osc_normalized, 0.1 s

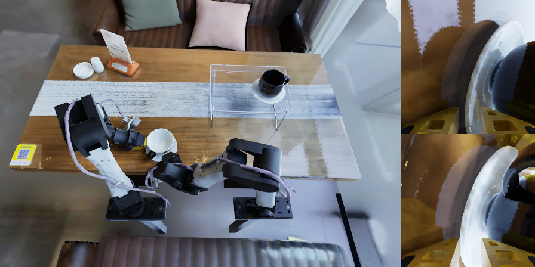R 184 124 24, 69 38 -62, 54 30 79, 15. L 249 225 20, -2 -79 -62, -3 -62 79, 15. Camera -152 22 873, 47 -3 -88, -1 -100 2

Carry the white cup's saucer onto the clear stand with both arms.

[0.000, 0.000, 0.000, 0.000, 0.000, 0.000, 0.68, 0.000, 0.000, 0.000, 0.000, 0.000, 0.000, 0.67]
